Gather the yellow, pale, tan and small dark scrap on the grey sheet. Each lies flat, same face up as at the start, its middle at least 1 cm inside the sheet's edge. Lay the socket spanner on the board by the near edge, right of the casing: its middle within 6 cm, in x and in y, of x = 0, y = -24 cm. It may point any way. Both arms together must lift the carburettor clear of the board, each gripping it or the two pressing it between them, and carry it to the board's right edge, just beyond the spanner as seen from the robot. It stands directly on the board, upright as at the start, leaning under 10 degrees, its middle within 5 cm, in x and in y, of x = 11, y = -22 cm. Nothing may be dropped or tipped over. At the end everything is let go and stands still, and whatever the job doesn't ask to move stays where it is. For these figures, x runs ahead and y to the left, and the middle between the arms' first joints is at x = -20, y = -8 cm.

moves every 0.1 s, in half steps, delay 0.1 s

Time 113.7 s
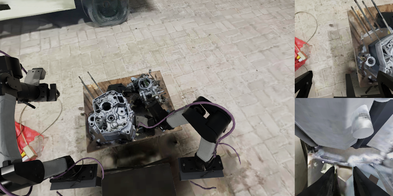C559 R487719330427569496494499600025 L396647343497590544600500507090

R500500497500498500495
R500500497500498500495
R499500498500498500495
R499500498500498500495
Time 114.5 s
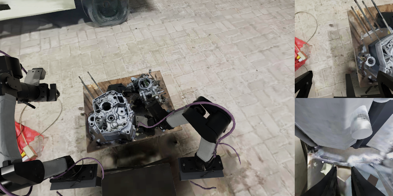C559 R487719330428569496494500600020 L396647343497590544600500507090

hold
R500492497
R502484496497500500500
R503476497
R501468502
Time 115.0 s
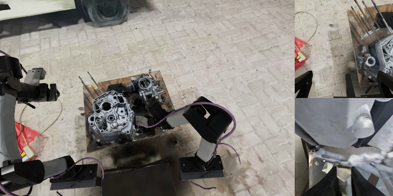C559 R487718329429570495493501600020 L396647343497590544600500507090

R499466508501498504500
R499470514502498506500
R500482518
R500488518
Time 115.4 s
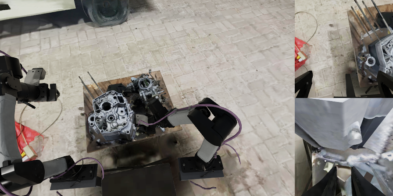C559 R488715331429570495493500600020 L396647343497590544600500507090

R497492515
R496494508
R496498501
R496500498
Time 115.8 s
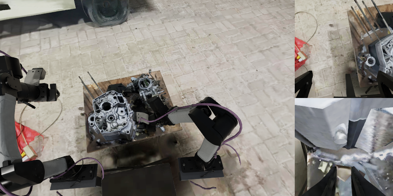C559 R488714333428569496493499600020 L396647343497590544600500507090

R497500500
R497500500
hold
hold
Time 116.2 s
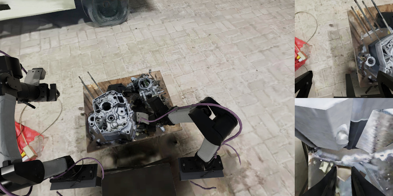C559 R488713333427569495493499600020 L396647343497590544600500507090

hold
hold
R497498503
R497498503
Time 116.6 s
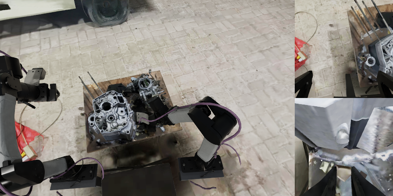C559 R488714333427568494492500600020 L396647343497590544600500507090

hold
hold
hold
hold
R497506503501502502500
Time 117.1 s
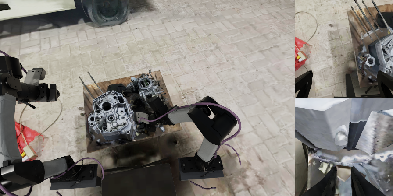C559 R487713333427568494492500600020 L396647343497590544600500507090

R494512505504502505500
R495512504
R500516497
R506518492497502497500
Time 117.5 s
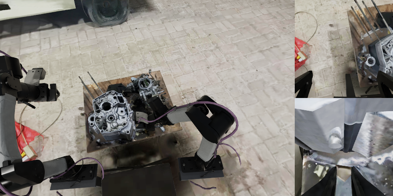C559 R486714334425566496492497600020 L396647343497590544600500507090

R511524488495502497500
R513528487493502495500
R513524487493502495500
R510518487495502497500
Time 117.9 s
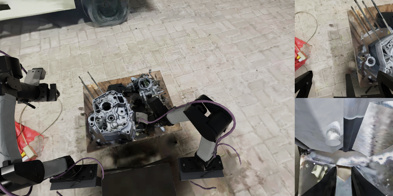C559 R486716334425567496492497600020 L396647343497590544600500507090

R508512488
R508510488
R511512488496502495500
R511512488496502495500
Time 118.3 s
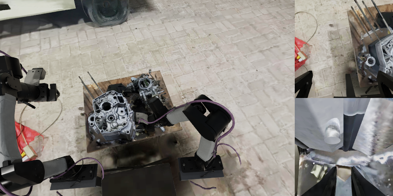C559 R486717334425566496493497600020 L396647343497590544600500507090

R510510490
R505506496
R503502500
hold
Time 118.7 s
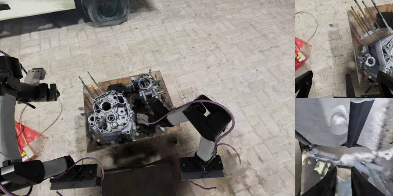C559 R487718333426567495493500600020 L396647343497590544600500507090

hold
R501500502500500500514
R501500502500500500508
hold
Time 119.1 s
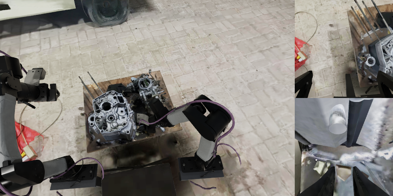C559 R487718333426567496494499600028 L396647343497590544600500507090

hold
hold
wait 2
R507484502497506497500
R512468505496512493500
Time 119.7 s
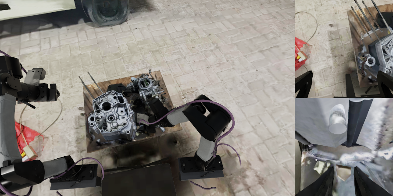C559 R487718333426568496494500600029 L396647343497590544600500507090

R519456520498528491500
R523450538502542493500
R530464543502550493500
R537484539498554491500
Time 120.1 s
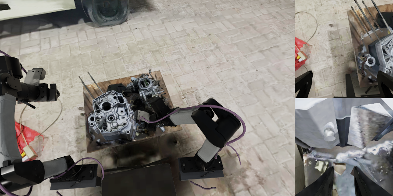C559 R489712336428569505505499600029 L396647343497590544600500507090

R539498535497554490500
R535498536498550491500
R528494534501542494500
R523490531502536499500
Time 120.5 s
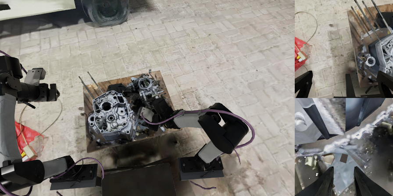C559 R495712339435574519529500596029 L396647343497590544600500507090

R519488526502532499500
R517488524503530500500
R511486522504524502500
R511492520503520500500
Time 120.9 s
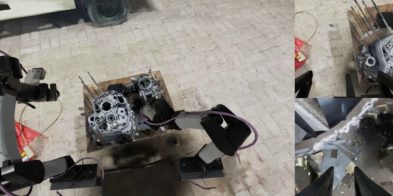C559 R498713342440576527542501591029 L396647343497590544600500507090

R508494516504518502500
R504492515504514502500
R502490512505508503500
R496484514507506502500
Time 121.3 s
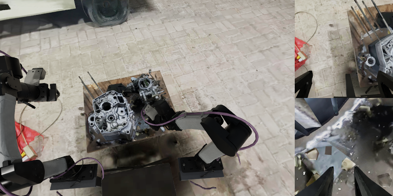C559 R500714343444577530549501587029 L396647343497590544600500507090

R495484512507504505500
R493484511507504505500
R492484509507502505500
R494484508505502503500
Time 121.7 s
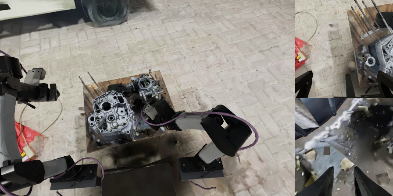C559 R501714344444577532550500586029 L396647343497590544600500507090

R494488505
R495492504
R497496503
hold
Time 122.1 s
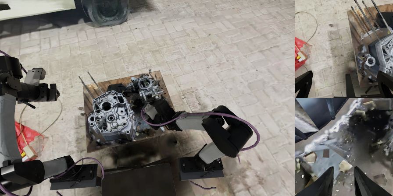C559 R500712344444576534551499586029 L396647343497590544600500507090

hold
hold
hold
hold
R498498501
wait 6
R489500512493506511507
R481504521484514518507
R484514521486514517500
R493530514486510509500
R501528504491506505500
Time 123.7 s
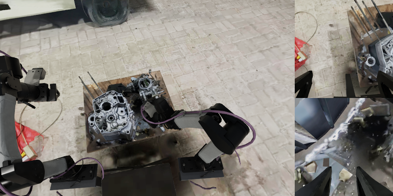C559 R497712347440573534554505584035 L396647343497590544600500507090

R504528499493502501500
R506528498493502501500
R509532495493502498500
R512536493492502496500
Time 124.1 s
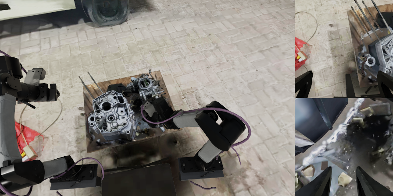C559 R496713347439572534555507583035 L396647343497590544600500507090

R515538490492502496500
R517540489491502495500
R518540488491502495500
R519536485491502495500
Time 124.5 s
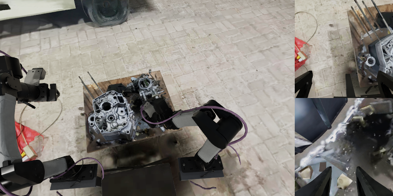C559 R496715348439572534555507583035 L396647343497590544600500507090

R518532488491502495500
R518530488491502495500
R518530488491502495500
R518530488491502495500
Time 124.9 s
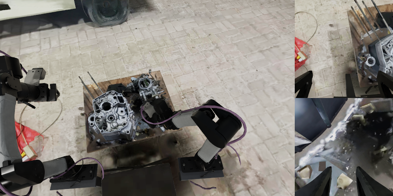C559 R496716348440572534555507583035 L396647343497590544600500507090

R515526487492500496500
R508516491493500498500
R502504496
hold
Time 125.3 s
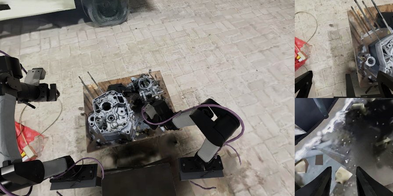C559 R498719346441575532556509582035 L396647343497590544600500507090

hold
hold
hold
R502502499500500500495
R502504499500500500495
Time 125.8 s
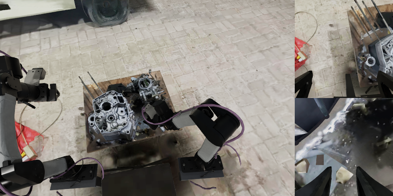C559 R498719346441574531556510583034 L396647343497590544600500507090

R502504499500500500495
R502502499500500500495
R502502499499500498495
R502502499499500498495
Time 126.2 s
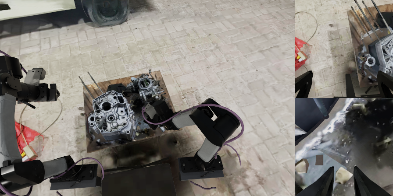C559 R498719346441574531556510583027 L396647343497590544600500507090

R502502499500500500495
R502502499500500500495
R502502499500500500495
R502502499499500498495
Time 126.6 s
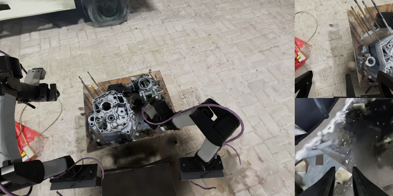C559 R498719346441574531556510583024 L396647343497590544600500507090

R502502499499500498508
hold
hold
hold
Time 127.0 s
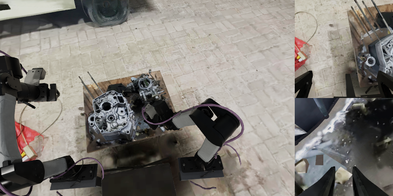C559 R498719346441574531556510583024 L396647343497590544600500507090

R503494497
R506484495497500497500
R505472496501502494500
R503462500505504493500
R487452503515504496500
R471444508524504498500
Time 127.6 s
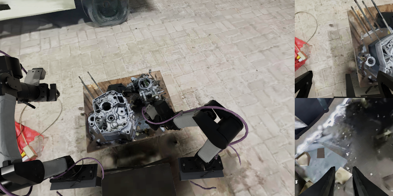C559 R500718344444577530557509582024 L396647343497590544600500507090

R465452505524502501500
R471462508520502502500
R476468512517502504500
R475468510517502504500
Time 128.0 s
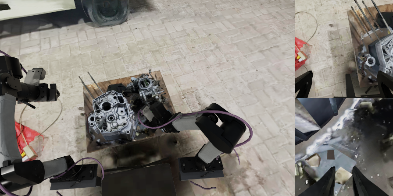C559 R498717342446578533556504583024 L396647343497590544600500507090

R476470509515500506500
R479468512514502507500
R483468517512502508500
R483468517512502508500
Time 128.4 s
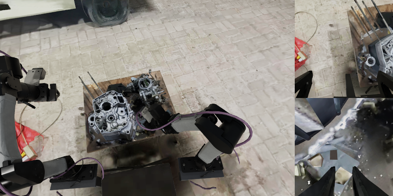C559 R497717341447578533555502583024 L396647343497590544600500507090

R481468515512502508500
R481468515512502508500
R481468515512502508500
R484472516509502508500
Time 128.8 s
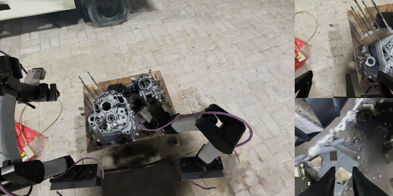C559 R496716341447577535556501583024 L396647343497590544600500507090

R489480512507500505500
R492490506
R497496503
hold
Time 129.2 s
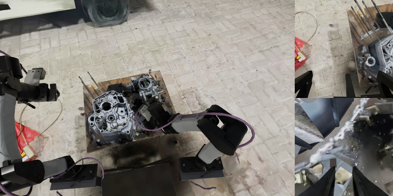C559 R495713343445574538556499583024 L396647343497590544600500507090

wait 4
R500506503501500502500
R498510507504500505500
R501518507
R505530503
R515540496496500495500
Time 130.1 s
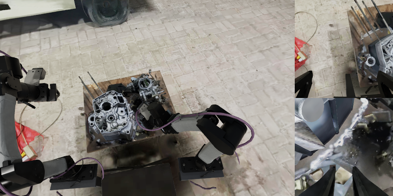C559 R493711345442571541556499583024 L396647343497590544600500507090

R516542492494500492500
R517540489494500492500
R518542488494500492500
R518540488494500492500
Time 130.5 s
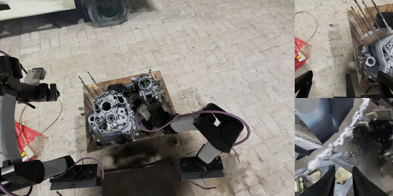C559 R493713345442571540556499583024 L396647343497590544600500507090

R518536490494500492500
R516532492495500494500
R516528492495500494500
R515528490495500494500
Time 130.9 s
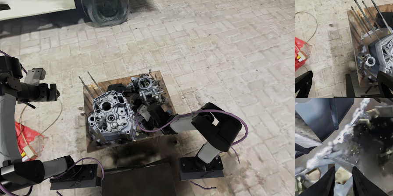C559 R493714344443571540556499583024 L396647343497590544600500507090

R517528489495500494500
R515526490495500494500
R509516495
R503506500
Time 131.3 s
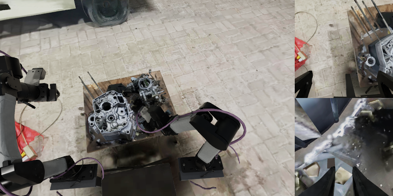C559 R495718343444574538556499583024 L396647343497590544600500507090

hold
hold
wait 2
R500500500500500500514 L519504520506502501500
R500500500500500500508 L539506541513502500500
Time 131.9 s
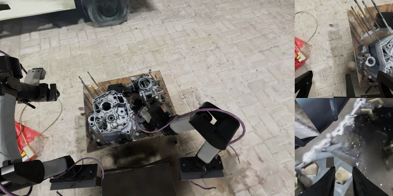C559 R495718343445574538556499583027 L396647343497589545600500507090

R502494499 L559514553513506500500
R505488496497500500500 L564516553514506499500
R506484495496500498500 L566514552514506499500
R505482496 L543510540512502498500
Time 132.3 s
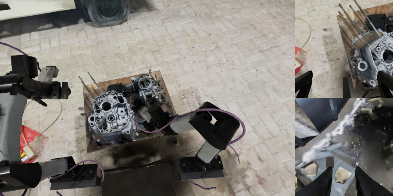C559 R495718343445574538556499583033 L407650349502588548600499499090

R506468501500504500500 L543512540509502498500
R507458505503510503500 L550518542509506498500
R509448511502514506500 L565528545506510498500
R506456511502514506500 L553526537504508499500
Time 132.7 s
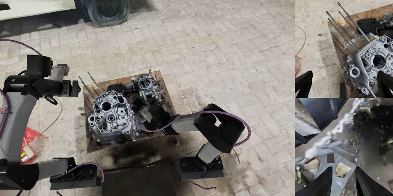C559 R496715342445575538557499582033 L416652354506586551600497493090

R513458513504518505500 L551522541504506499500
R518458516504522505500 L556522542506508498500
R522448521506526508500 L569528547506512498500
R520458518505522506500 L553524537504508499500
